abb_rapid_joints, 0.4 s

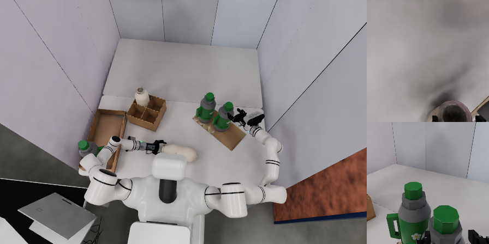R joints 14 85 -78 -75 -86 -52 125, 511 -308 283, 76 46 -45, 52 -86 0, 62. L joints -23 -101 117 43 -117 -55 -33, 339 91 49, 21 -78 -59, 87 -13 48, 63. Camera -128 -49 1354, 46 2 -89, 9 -100 2
T_ROB_R: MoveAbsJ [13.8,85.0,-78.4,-74.9,-85.8,-52.1,124.9], vmax, fine, tool0;
T_ROB_R: g_MoveTo 61.9;
T_ROB_L: MoveAbsJ [-23.4,-101.4,116.9,43.1,-116.8,-55.0,-32.7], vmax, fine, tool0;
T_ROB_L: g_MoveTo 63.0;

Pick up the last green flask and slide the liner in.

T_ROB_R: g_MoveTo 63.2;
T_ROB_L: MoveAbsJ [-19.1,-92.3,118.9,62.3,-114.0,-52.4,-46.8], vmax, fine, tool0;
T_ROB_L: g_MoveTo 63.2;
